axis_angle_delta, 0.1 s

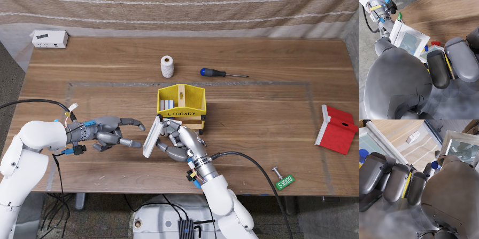R 440 95 228, 22 96 -15, -97 24 9, 12, tips -33 -154 229, -28 -171 229, -14 -149 134, 6 -152 126, 27 -156 120. L 410 149 249, -40 -80 -44, 73 2 -69, 91, tips -56 118 234, -59 222 232, -9 137 133, 10 139 129, 36 142 125. Camera 108 25 1037, 43 -1 -90, -1 -100 0

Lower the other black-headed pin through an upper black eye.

right position: -0.2 -3.3 -1.9; rotation: 0.85 0.53 -0.06 8.8; gripper: 0.0; index: 0.0 0.0 0.0
left position: 1.7 2.8 -0.2; rotation: 0.54 -0.73 -0.42 4.7; gripper: 9.4; thumb: 0.0 0.0 0.0; index: 0.0 0.0 0.0; middle: 0.0 0.0 0.0; little: 0.0 0.0 0.0
